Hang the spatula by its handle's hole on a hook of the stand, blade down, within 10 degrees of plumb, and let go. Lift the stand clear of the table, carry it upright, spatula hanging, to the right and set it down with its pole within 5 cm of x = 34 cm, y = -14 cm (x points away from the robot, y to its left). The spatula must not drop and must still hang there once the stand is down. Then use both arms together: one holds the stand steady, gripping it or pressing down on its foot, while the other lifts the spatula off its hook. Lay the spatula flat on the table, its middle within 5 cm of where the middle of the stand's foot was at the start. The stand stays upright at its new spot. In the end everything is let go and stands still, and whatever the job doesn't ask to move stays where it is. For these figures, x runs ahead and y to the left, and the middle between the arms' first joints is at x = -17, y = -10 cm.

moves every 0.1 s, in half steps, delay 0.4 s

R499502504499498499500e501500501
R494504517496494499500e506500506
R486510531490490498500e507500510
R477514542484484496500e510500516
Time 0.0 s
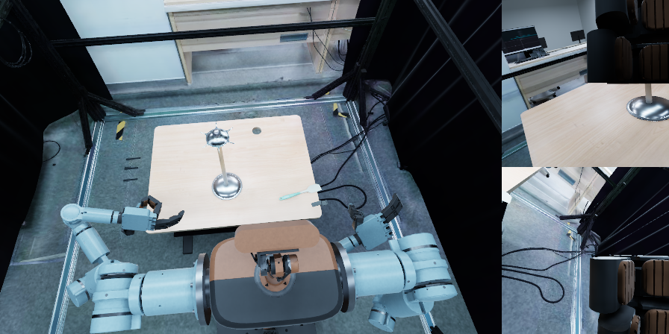C560 R606765359494563577401503490145e608761281 L396762361493533594600499507147e372750293

R468516553480478494500e514500520
R458520560477472491500e517500523
R447522563476468487500e517500526
R440520562475464483500e518498530
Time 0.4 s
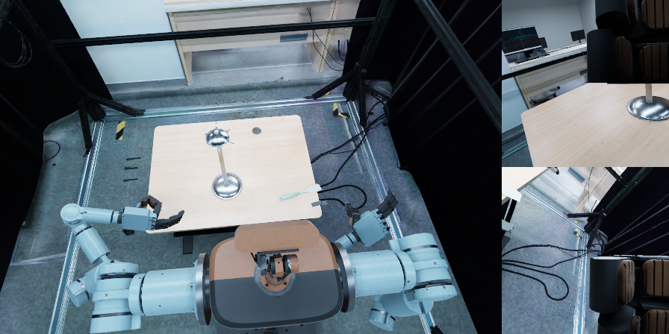C560 R603768364490568572402503483145e608761282 L396762361493533594600499507147e371750293

R432520559475460480500e519498531
R426520556475460477500e518496533
R422518549476456473500e518496536
R419516537481454469500e522494534
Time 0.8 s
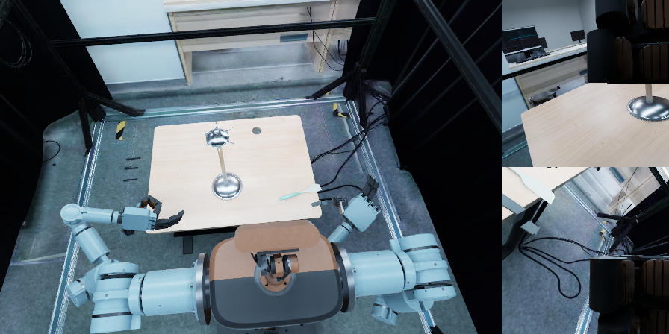C560 R591773376482582554409506459144e611761287 L396762361493533594600499507147e371750293

R422516529483454466500e521492533
R422514520485452464500e521492533
R426512511488454465500e521490533
R432510505492456466500e519490531
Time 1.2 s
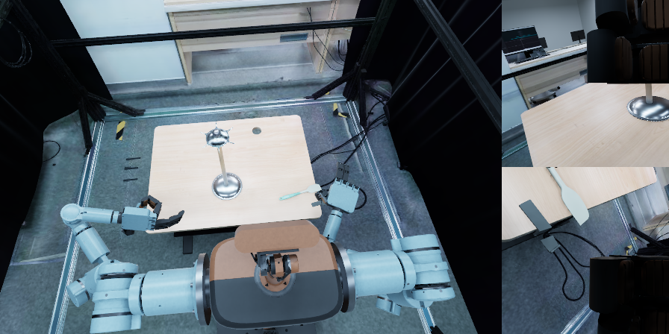C560 R575777386484593532426511433144e614761293 L396762361493533594600499507147e371750293

R438508499496456465500e520490528
R446506494499458467500e520490526
R453506490500462472500e518490524
R461506488500466475500e515490521
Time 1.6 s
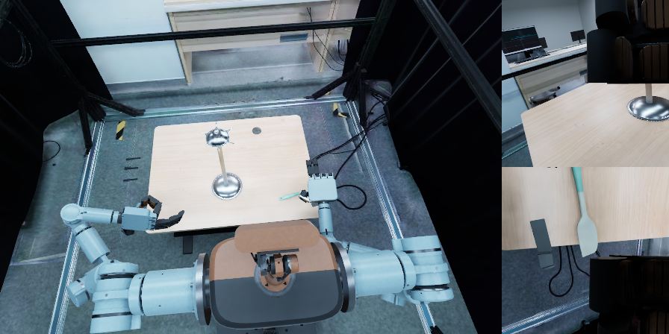C560 R555781390506598517465518408144e619759301 L396762361493533594600499507147e371750293

R469504488502472479500e513492519
R477502491503478483500e511492514
R486502494502484487500e508494511
R494500497500492494500e507496507
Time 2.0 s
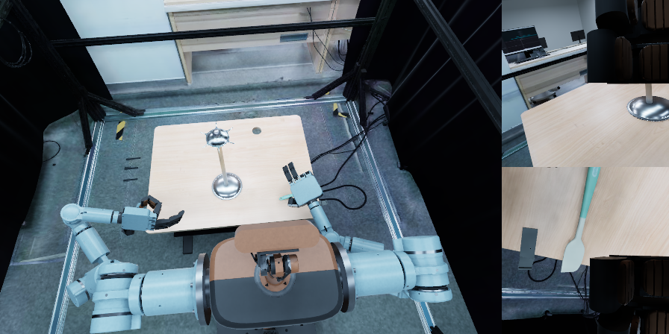C560 R542783387525594521502521402144e622757306 L396762361493533594600499507147e371750293

Re504498501
R504500504
R504500504
R504500504
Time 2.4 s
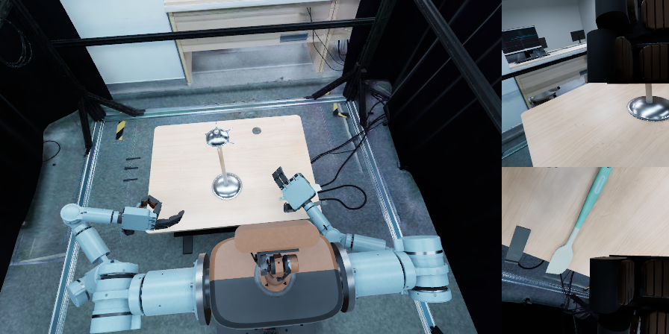C560 R537784385532591527520522404144e624756309 L396762361493533594600499507147e371750293

R504500504
R503500503
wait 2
R500500500500500500460
R500500500500500500460
R501500501500500500460
R501500501500500500460
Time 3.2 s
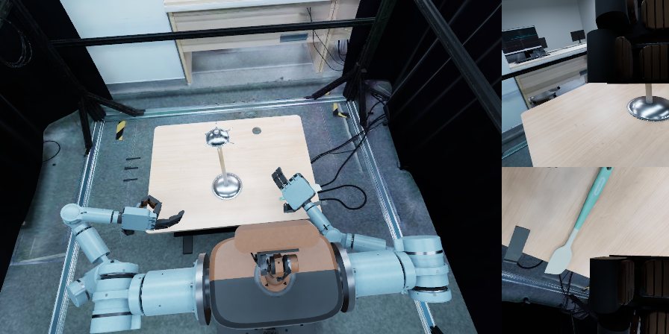C560 R536784385532591527521521405144e624756309 L396762361493533594600499507147e371750293

R500500500500500500464
R500500500500500500472
hold
hold
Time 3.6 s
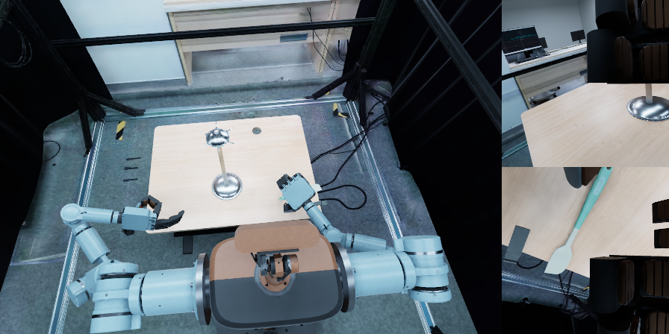C560 R536784385532591527521521405071e624756309 L396762361493533594600499507147e371750293

hold
hold
hold
hold
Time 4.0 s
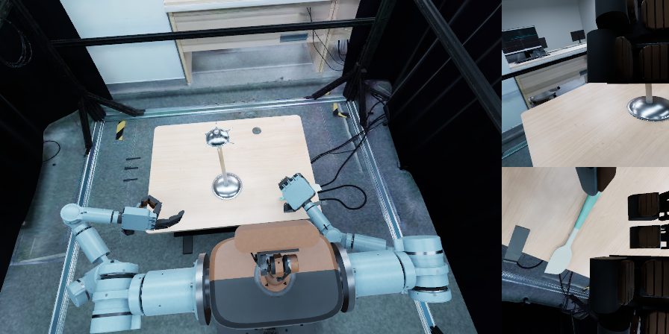C560 R536784385532591527521521405030e624756309 L396762361493533594600499507147e371750293

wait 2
R499508501e497500503
R496530510e491500508
R493552518500502500500e481500515
R493562524e474500520
R494560525501502496500e472500520
R497550523e476500518
R497530514e484498513
R500510506e494500503
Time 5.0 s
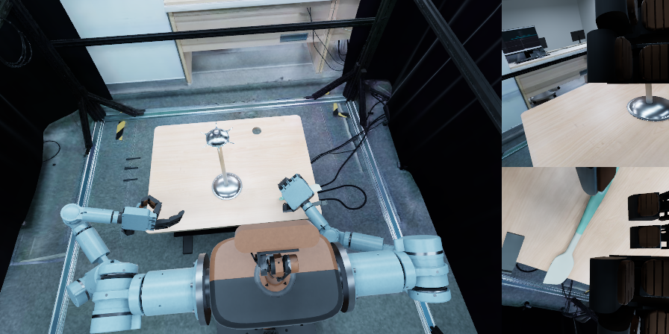C560 R536793388532591526519521404030e622755311 L396762361493533594600499507147e371750293

hold
hold
hold
hold
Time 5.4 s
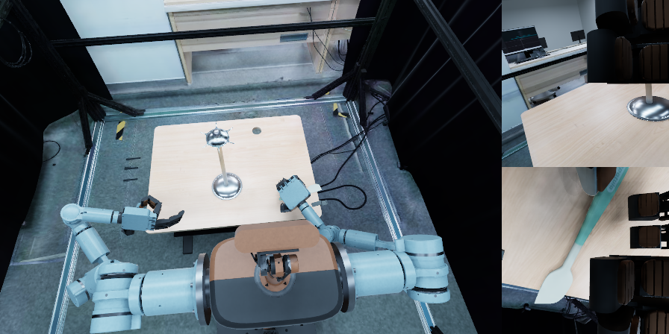C560 R535801392534590526519521404030e618755314 L396762361493533594600499507147e371750293

R500502500
R499504499
R499504499
hold
R499502499
R499504499
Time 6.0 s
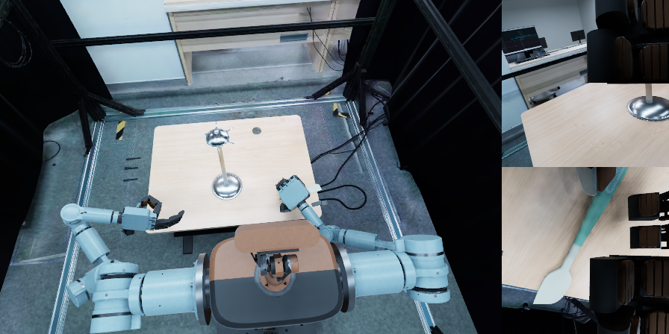C560 R535801392534590527519521404030e618755314 L396762361493533594600499507147e371750293

R499504499
R499504499
R499504499
R500504500
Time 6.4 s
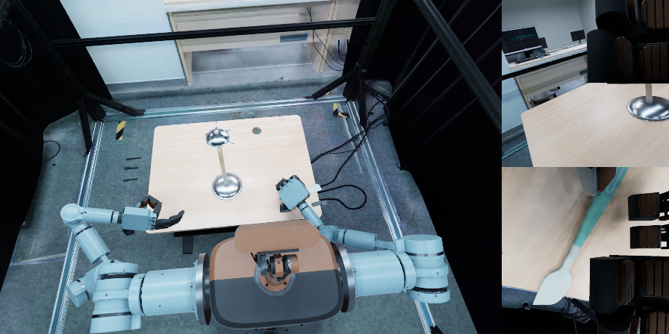C560 R535802392534590527519521404030e617755314 L396762361493533594600499507147e371750293

R500506500
R500506500
R500504500
R500504500
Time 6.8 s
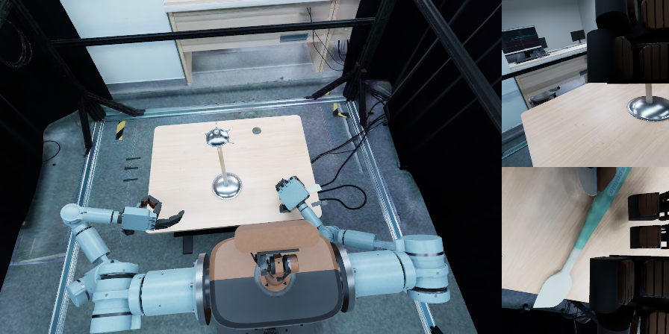C560 R535802391534590527519521404030e617755314 L396762361493533594600499507147e371750293

R500504500
R500504500
R499506501
R500506500
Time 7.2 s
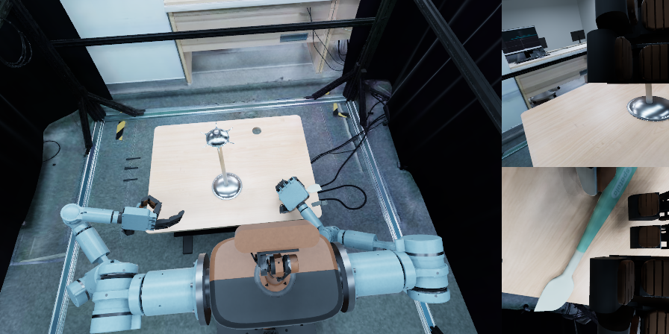C560 R535804391534590527519521404030e616756314 L396762361493533594600499507147e371750293

R500500500
R500500500
hold
hold
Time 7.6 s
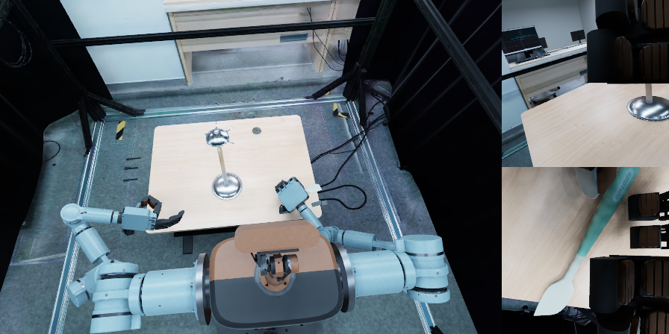C560 R534805391533591527519521404029e616756314 L396762361493533594600499507147e371750293

R500502500500500500495
R500504500500500500495
R500504500
R500504500500500500493
R500506500500500500493
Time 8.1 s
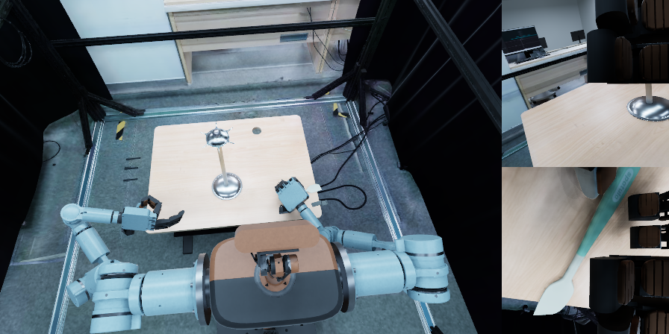C560 R534805391533590527519521404029e616756315 L396762361493533594600499507147e371750293

R500506500
R501506499500500500493
R501504499500500500492
hold
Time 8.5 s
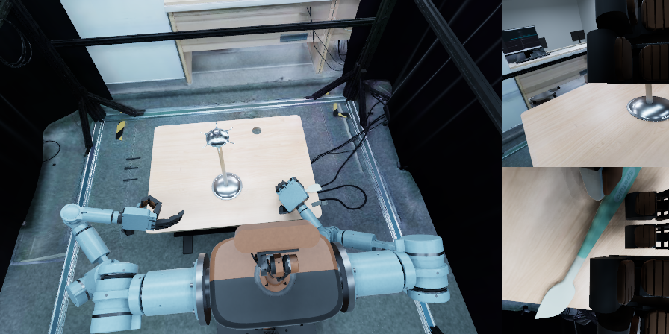C560 R534806391533590527519521404021e615756315 L396762361493533594600499507147e371750293

hold
hold
hold
hold
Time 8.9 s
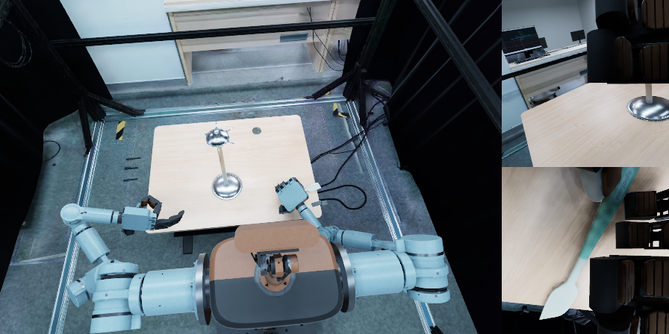C560 R534806391533590527519522404013e615756315 L396762361493533594600499507147e371750293

hold
R500494500
R499486499499498501500
R493468493491496508500
R489456489487494515500
R483448483484490521500
R483446480480486522500
R483444480479486524500
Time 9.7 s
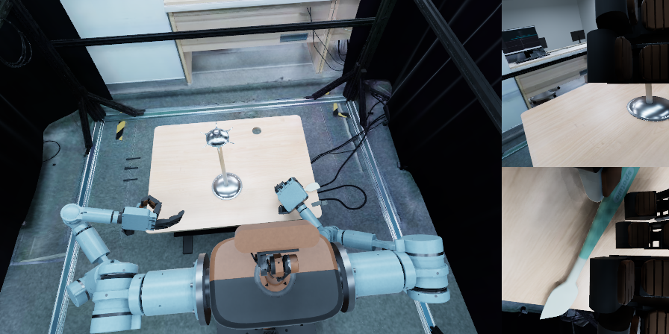C560 R533803391531591526520520404013e617755315 L396762361493533594600499507147e371750293

R483442483479488524500
R482444481479486524500
R480444480480486525500
R483446483481488524500
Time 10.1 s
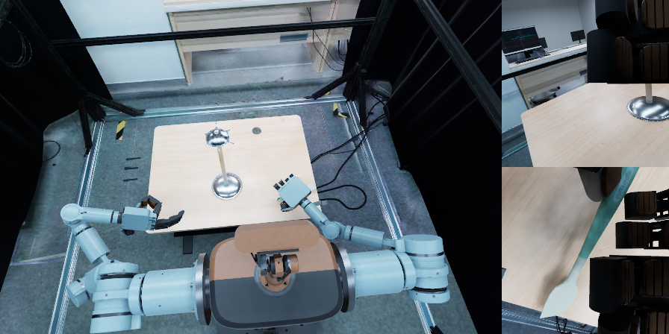C560 R529793386514598514526510404013e624753315 L396762361493533594600499507147e371750293

R483446483480488522500
R482444481480488522500
R482444481480486525500
R482446481480486525500
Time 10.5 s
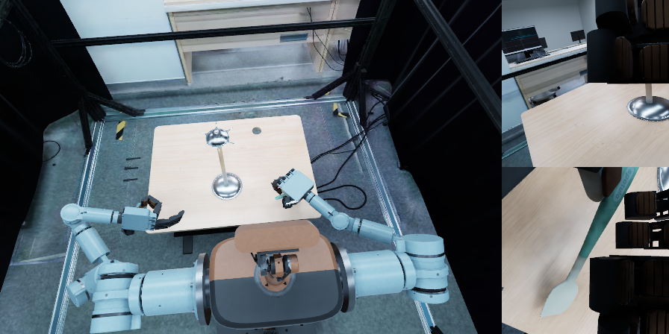C560 R524781381494600497535499407013e630750318 L396762361493533594600499507147e371750293

R485448484481488521500
R482446481483486522500
R480456486486490517500
R494474497494492511500e526434561
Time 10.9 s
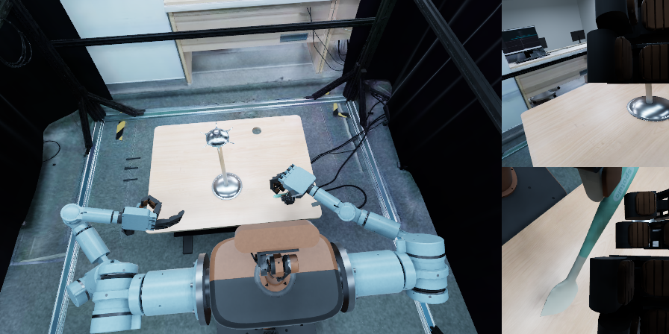C560 R521768377476594478546491412013e633748320 L396762361493533594600499507147e371750293

R493466490489490517500
R486454486486486520500
R482446484483486522500
R482448481481486521500
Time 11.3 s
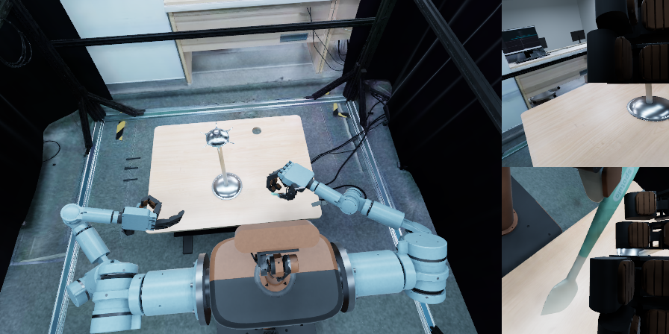C560 R516757372463585462555486417013e635741328 L396762361493533594600499507147e371750293

R482448481483486522500
R480448483483488522500
R480452483481488521500
R480454480484488521500
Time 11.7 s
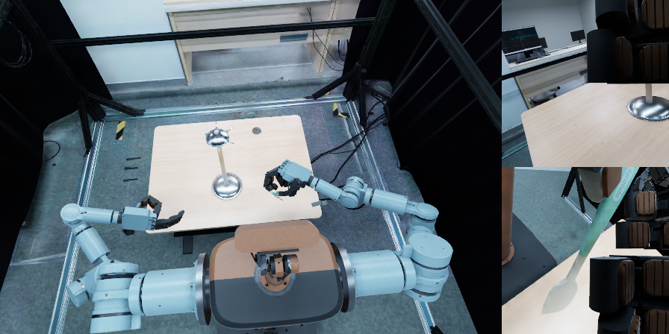C560 R512746368454571446565485426013e637728339 L396762361493533594600499507147e371750293

R486468486489492514500e486508503
R492480491491494508500e492512497
R496490499497498506500
hold
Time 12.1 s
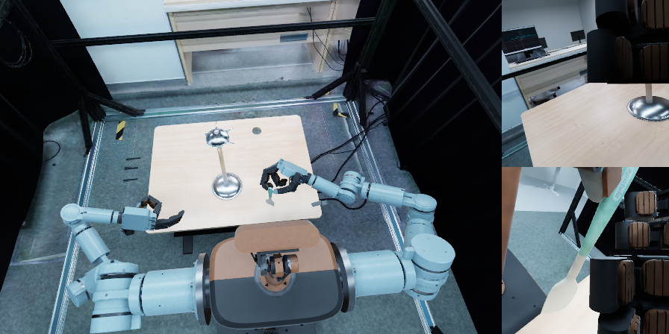C560 R509735364449552432574487434013e634724343 L396762361493533594600499507147e371750293

hold
hold
hold
L516490499503502500493
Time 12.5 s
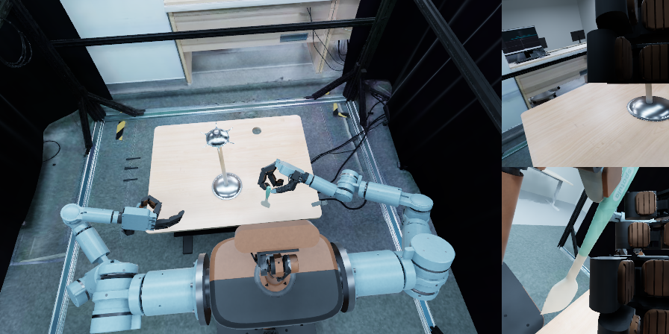C560 R507731363449547428577489438013e632724344 L396762361493533594600499507147e371750293

L531480497506502500493
L554464498508504500486
L575450497511506500487e502504487
L581446497514508500486e494500486
L578452491513510502488
L579448495514508500486
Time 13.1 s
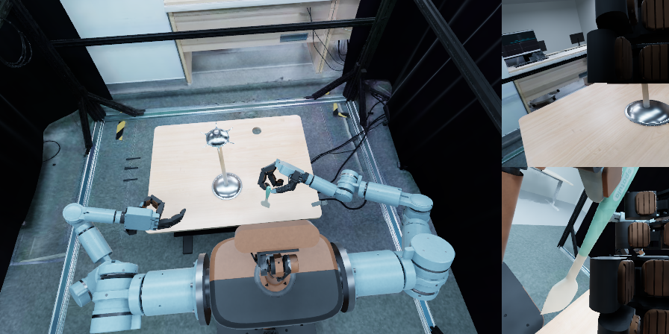C560 R507731363449547428577489438013e632725344 L401759360494531595600500506133e373751293

L581446497514506500488
L581446497514508500485
L579446495514508500487e522496531
L579446495514506500486e525494534
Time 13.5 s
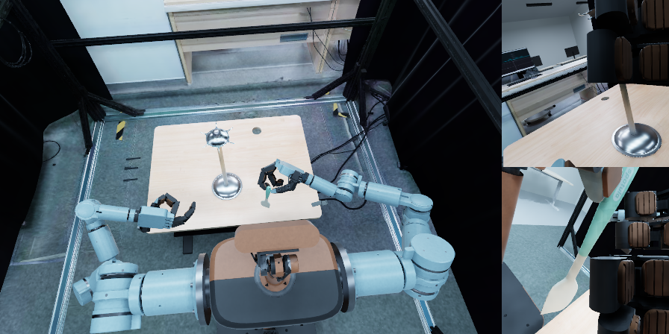C560 R507731363449547428577489438013e632725344 L416749359499523597600499501109e375752293

L579446495514508500488
L581444497516508499486
L581446497514508500488
L561458496510506499494
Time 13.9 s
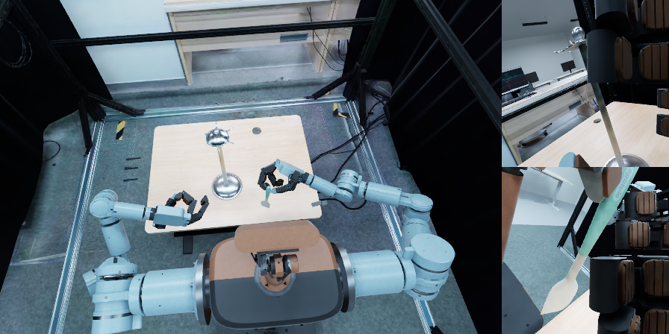C560 R507731363449547428577489438012e632725344 L436736358504512599600499496077e383753300

L541468496507504499495
L518486499
L504496501
hold
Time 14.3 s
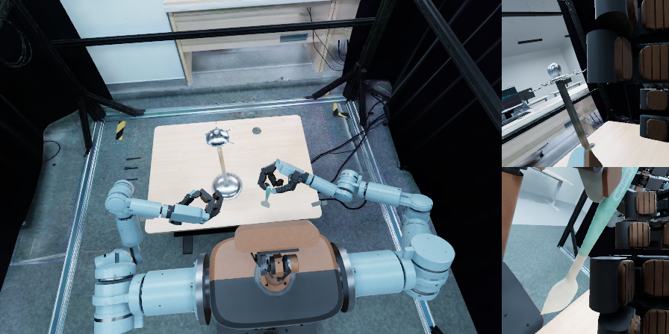C560 R507731363449547428577489438012e632725344 L453725357510503599600500490053e390750309

hold
hold
L504504501e503502497
L520514506501504499500e513510490
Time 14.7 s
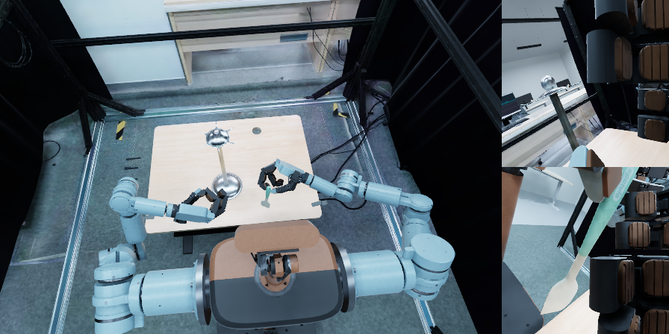C560 R507731363449547428577489438012e632725344 L457722357511501599599500489050e393749312

L540528509501510496500e524516482
L557542506500512494500e534522475
L572556502499514496500e540524469
L584568494500516497500e544524465
L589574483501518499500e546522461
L592576468503520500500e544518462
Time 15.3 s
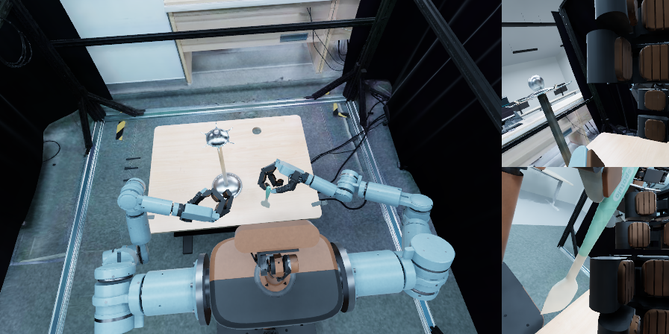C560 R507731363449547428577489438012e632725344 L463727359516498599599498484050e397751309

L588572458504520501500e540516464
L577562456504520501500e534510469
L560544461504516501500e527506476
L534526475501508501500e517504486
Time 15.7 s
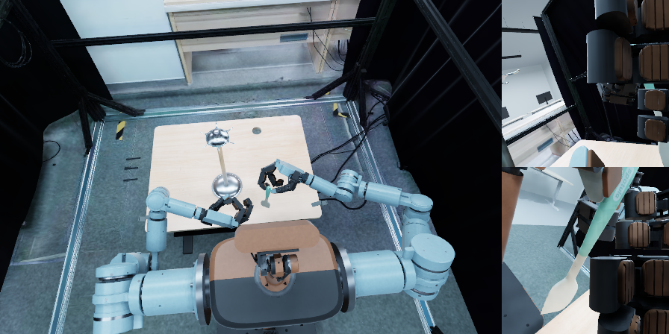C560 R507731363449547428577489438012e632725344 L482741357529495596596497471050e406756302

L513508490e506502494
hold
hold
hold
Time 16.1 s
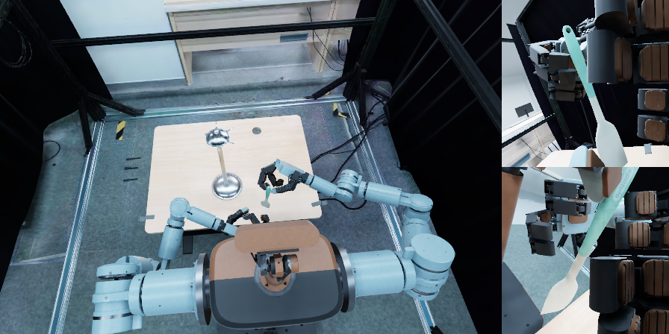C560 R507731363449547428577489438012e632725344 L496753349541492591591500459050e412759296

hold
L510488513504500499500
L520476526507498499500
L532466536509496497495
L541458541510494499495
L534464534509496497500
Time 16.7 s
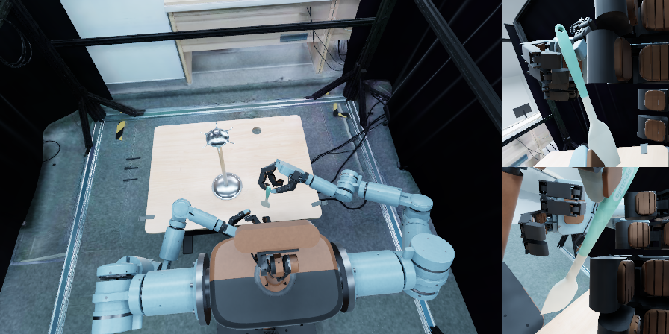C560 R507731363449547428577489438012e632725344 L498753349541491591591500459050e414758296

L527470527509498497500
L518480519
L513486513503498500500
L507494507
